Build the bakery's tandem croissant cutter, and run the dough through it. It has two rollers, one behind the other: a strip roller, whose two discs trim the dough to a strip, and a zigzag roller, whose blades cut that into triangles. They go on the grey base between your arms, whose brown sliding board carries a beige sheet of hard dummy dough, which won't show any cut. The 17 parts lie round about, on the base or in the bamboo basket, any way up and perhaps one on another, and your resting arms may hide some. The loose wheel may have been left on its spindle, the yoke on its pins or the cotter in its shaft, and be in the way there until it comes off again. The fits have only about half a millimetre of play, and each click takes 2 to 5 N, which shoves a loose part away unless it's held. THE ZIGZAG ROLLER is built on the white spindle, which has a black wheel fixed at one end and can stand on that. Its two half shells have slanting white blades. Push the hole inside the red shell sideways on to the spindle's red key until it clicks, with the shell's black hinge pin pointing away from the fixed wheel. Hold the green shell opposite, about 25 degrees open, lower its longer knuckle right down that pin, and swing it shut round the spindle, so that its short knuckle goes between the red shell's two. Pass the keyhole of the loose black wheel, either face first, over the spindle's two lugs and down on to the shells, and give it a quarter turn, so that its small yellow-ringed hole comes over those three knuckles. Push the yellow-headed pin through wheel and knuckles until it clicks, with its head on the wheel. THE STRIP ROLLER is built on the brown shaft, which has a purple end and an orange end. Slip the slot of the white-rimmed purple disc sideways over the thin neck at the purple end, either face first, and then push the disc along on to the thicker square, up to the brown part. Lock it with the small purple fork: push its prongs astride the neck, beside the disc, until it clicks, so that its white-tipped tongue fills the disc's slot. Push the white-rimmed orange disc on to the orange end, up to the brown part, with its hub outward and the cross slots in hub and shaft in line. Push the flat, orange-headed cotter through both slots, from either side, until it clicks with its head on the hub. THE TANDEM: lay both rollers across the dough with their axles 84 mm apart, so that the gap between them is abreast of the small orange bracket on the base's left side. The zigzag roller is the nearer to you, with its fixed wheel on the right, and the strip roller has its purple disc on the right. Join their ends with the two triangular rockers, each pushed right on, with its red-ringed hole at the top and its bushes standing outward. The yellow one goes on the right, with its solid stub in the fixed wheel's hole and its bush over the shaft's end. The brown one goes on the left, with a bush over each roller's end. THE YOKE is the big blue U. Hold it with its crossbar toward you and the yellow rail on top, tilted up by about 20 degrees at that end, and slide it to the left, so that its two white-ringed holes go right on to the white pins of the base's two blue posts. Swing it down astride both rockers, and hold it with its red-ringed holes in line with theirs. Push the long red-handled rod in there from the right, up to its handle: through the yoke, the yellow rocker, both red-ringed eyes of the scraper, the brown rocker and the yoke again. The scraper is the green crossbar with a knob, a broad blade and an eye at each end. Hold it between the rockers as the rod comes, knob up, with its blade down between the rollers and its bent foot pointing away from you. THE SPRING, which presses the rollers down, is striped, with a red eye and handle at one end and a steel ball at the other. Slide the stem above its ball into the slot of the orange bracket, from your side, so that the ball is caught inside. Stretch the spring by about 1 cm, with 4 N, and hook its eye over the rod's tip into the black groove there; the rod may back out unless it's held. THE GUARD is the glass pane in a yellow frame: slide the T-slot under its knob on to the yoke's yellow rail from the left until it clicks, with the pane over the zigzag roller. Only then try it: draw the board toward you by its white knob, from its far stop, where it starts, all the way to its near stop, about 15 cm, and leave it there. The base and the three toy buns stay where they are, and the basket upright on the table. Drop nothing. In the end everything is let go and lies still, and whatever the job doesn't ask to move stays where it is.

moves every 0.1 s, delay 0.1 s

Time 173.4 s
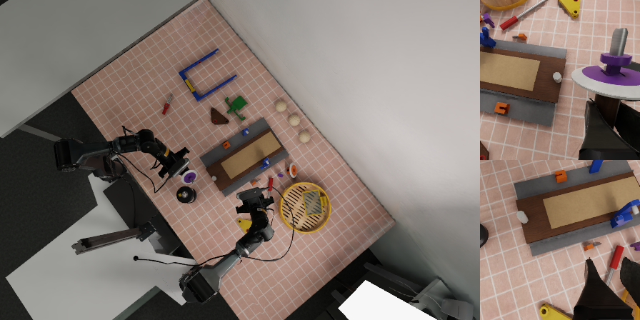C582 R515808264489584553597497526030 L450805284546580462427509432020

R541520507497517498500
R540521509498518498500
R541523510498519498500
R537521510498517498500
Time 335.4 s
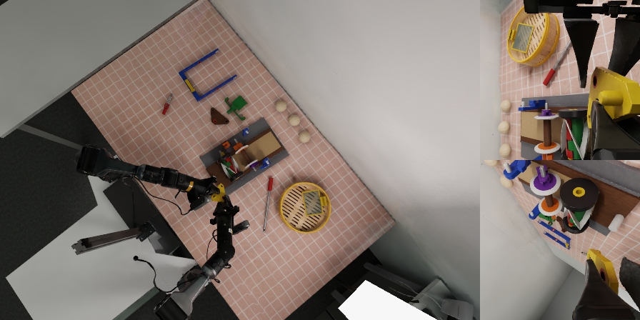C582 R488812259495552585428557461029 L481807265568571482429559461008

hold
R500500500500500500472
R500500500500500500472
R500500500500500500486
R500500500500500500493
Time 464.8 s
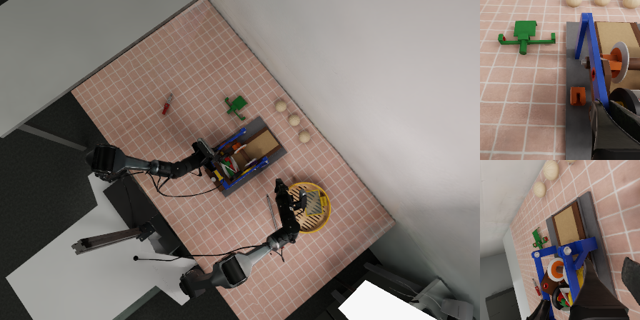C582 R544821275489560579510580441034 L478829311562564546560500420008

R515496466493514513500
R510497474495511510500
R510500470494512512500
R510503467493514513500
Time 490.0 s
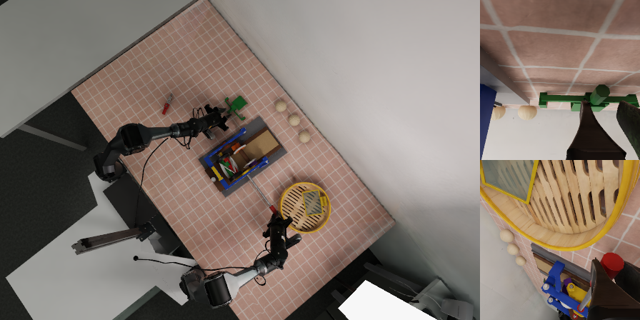C582 R542831243507575566430551450018 L489845357557568547436500577030

L506506509
L505505508
L503504507
L503504507
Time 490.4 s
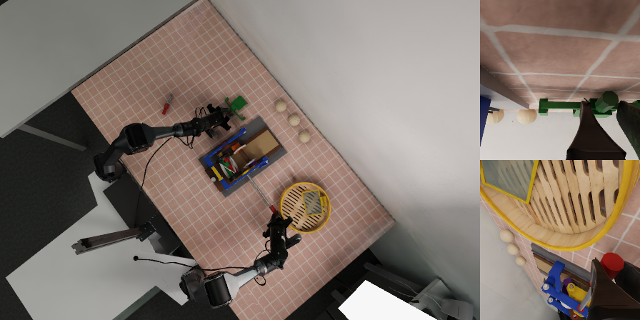C582 R542831243507575566430551450018 L491848358557567547436499577030

L504505506
L503504506
L501503505
L500501503
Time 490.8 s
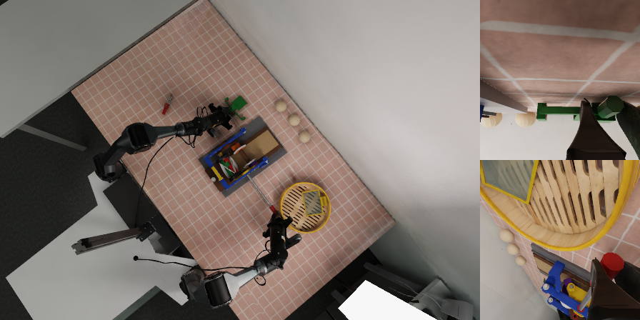C582 R542831243507575566430551450018 L492849360557567548436499577030

L500500503
L500499502
L499499502
hold
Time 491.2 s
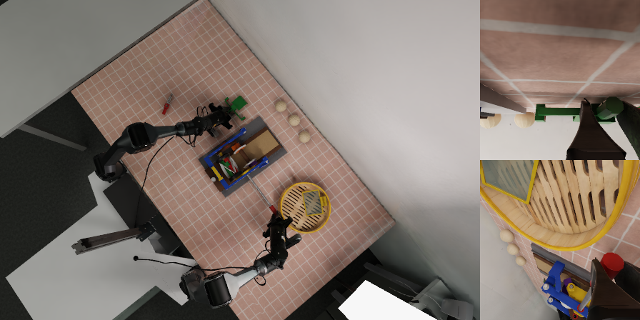C582 R542831243507575566430551450018 L492849360557567548436499577030

hold
hold
hold
hold
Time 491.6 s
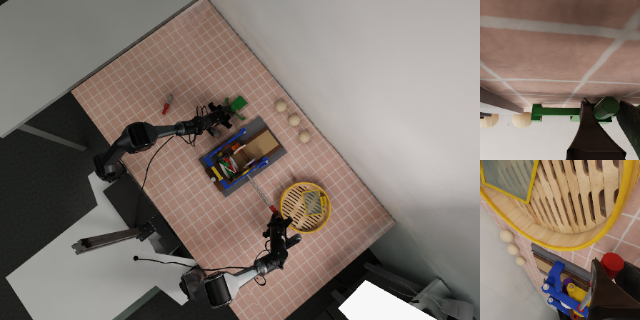C582 R542831243507575566430551450018 L492849361556567548436499577030

L500500499500500500470
L500500499500500500470
L500500499500500500485
L500500500500500500487
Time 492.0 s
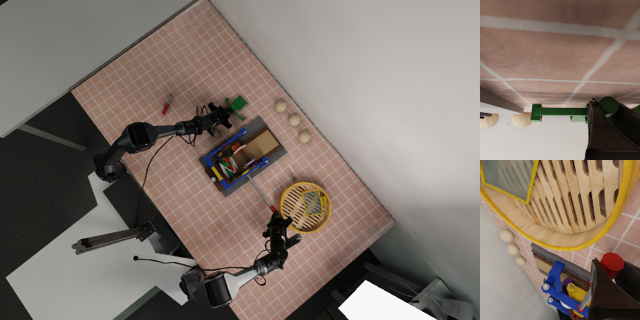C582 R542831243507575566430551450018 L492849361556567548436499577014

L500500500500500500486
L500500500500500500486
L500494500
L500488500
L500479500
L501470501
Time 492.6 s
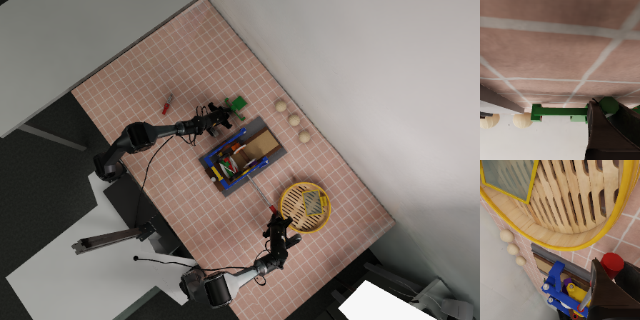C582 R542831243507575566430551450018 L492849360556568547436499577014

L502473502
L502480503
L501488503
L500491503
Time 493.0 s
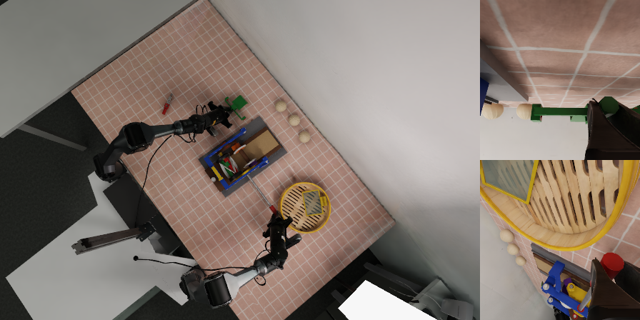C582 R542831243507575566430551450018 L492844360556568546437500577014

L500491504
L500491504
L501492503
L501494502
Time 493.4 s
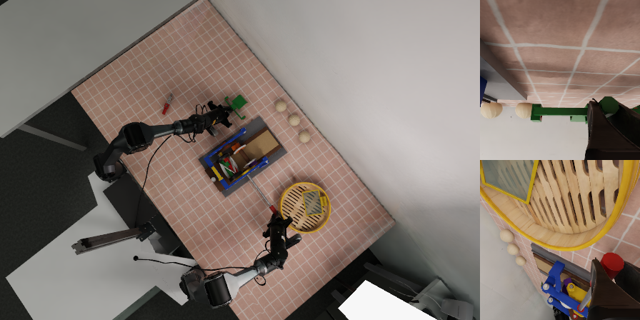C582 R542831243507575566430551450018 L492843360556568547436500577014

L501497501
hold
hold
hold
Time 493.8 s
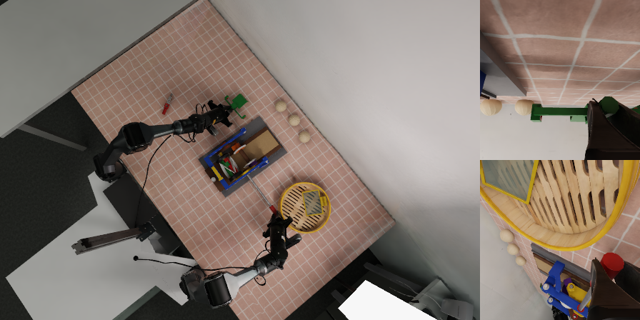C582 R542831243507575566430551450018 L492842361556568547436499577014

L497494502497496497490
L494488504495491495490
L491481505492487491490
L489480506489483489490
L488481504487482488490
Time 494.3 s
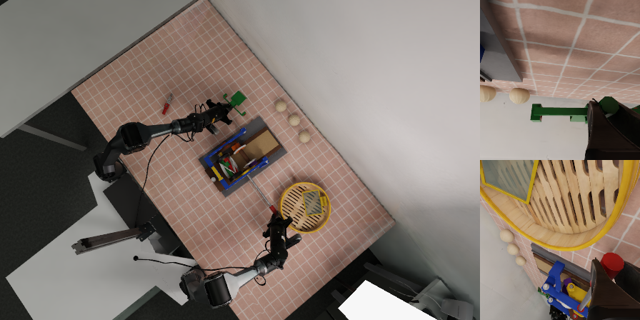C582 R542831243507575566430551450018 L491836362557566550430507571014

L487484502486482489490
L488486499486482489490
L489487497486483488490
L491488495485483488490
